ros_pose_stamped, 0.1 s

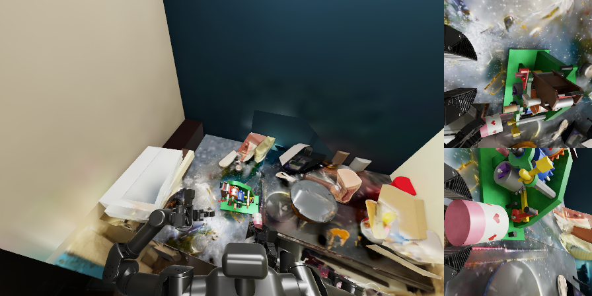R 358 -150 62, 88 6 -47, -6 -97 -24, 61. L 364 144 217, 39 -52 -76, -22 -86 47, 37. Camera -75 76 1192, 70 -1 -71, -2 -100 0
right_pose: {position: {x: 0.3581, y: -0.1495, z: 0.0619}, orientation: {x: -0.852, y: 0.087, z: -0.508, w: 0.089}}
right_gripper: {position: 0.0608}
left_pose: {position: {x: 0.3642, y: 0.1437, z: 0.2168}, orientation: {x: 0.937, y: -0.057, z: 0.224, w: 0.262}}
left_gripper: {position: 0.0372}

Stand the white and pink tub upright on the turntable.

right_pose: {position: {x: 0.3635, y: -0.1612, z: 0.0696}, orientation: {x: -0.856, y: 0.070, z: -0.507, w: 0.077}}
right_gripper: {position: 0.0201}
left_pose: {position: {x: 0.3642, y: 0.1437, z: 0.2170}, orientation: {x: 0.937, y: -0.057, z: 0.224, w: 0.263}}
left_gripper: {position: 0.0373}
